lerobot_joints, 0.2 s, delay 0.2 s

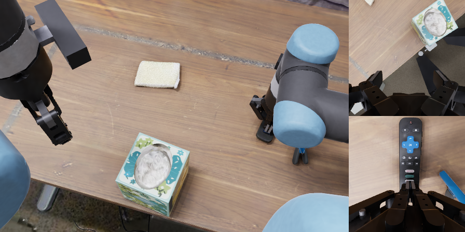R joints -181 -67 109 -131 -90 13, 554 -123 50, -1 0 -100, -23 -97 0, 1. L joints -205 -116 115 -90 -89 17, 338 244 311, 2 0 -100, -66 -75 -2, 85. Camera 150 -2 759, 46 13 -88, 26 -97 0
{"right_j1.pos": -180.9, "right_j2.pos": -67.5, "right_j3.pos": 109.4, "right_j4.pos": -131.4, "right_j5.pos": -90.0, "right_j6.pos": 12.5, "right_grip.pos": 2, "left_j1.pos": -205.0, "left_j2.pos": -116.2, "left_j3.pos": 115.1, "left_j4.pos": -90.0, "left_j5.pos": -89.2, "left_j6.pos": 16.7, "left_grip.pos": 100}

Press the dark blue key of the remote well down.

{"right_j1.pos": -180.7, "right_j2.pos": -67.1, "right_j3.pos": 110.7, "right_j4.pos": -133.3, "right_j5.pos": -89.9, "right_j6.pos": 12.7, "right_grip.pos": 0, "left_j1.pos": -205.0, "left_j2.pos": -116.2, "left_j3.pos": 115.1, "left_j4.pos": -90.0, "left_j5.pos": -89.2, "left_j6.pos": 16.7, "left_grip.pos": 100}
